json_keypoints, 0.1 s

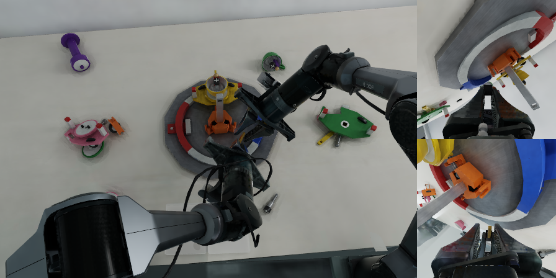R 311 -70 75, -21 65 -73, -42 -73 -53, 24. L 277 -53 72, 82 -10 -56, 44 74 51, 12. Camera 2 0 695, 43 2 -90, -4 -100 -4
{"right": {"points": [337.0, -148.1, 162.0, 320.5, -53.9, 86.3, 302.3, -85.9, 63.0]}, "left": {"points": [178.7, -41.1, 139.6, 284.2, -41.4, 80.3, 270.3, -64.6, 64.0]}}

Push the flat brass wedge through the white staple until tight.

{"right": {"points": [336.0, -146.7, 157.5, 318.6, -52.7, 81.8, 300.2, -85.2, 58.5]}, "left": {"points": [178.7, -41.2, 139.6, 281.7, -45.7, 77.4, 272.9, -60.4, 67.1]}}
